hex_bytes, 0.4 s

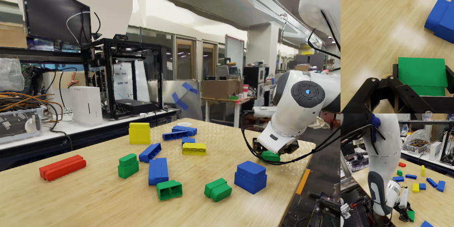R 366 304 654, 14 74 65, 98 0 -21, 64. Camera 324, 0 21 98, 100 1 0

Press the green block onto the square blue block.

91F7DC64B80675C864BAB
